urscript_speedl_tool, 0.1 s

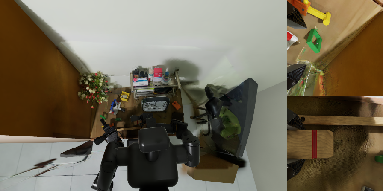R -24 1304 187, -20 98 -2, -9 0 100, 54. L -357 1220 170, -47 68 57, -37 -73 57, 75. Camera 1344, 0 94 33, 100 0 0

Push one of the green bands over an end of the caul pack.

speedl(in_tool([0.000, 0.000, 0.000, 0.00, 0.00, 0.00]), a=5) # right
rq_move(224) # right
speedl(in_tool([0.006, 0.012, 0.117, 1.18, -0.10, -0.64]), a=5) # left
rq_move(67) # left
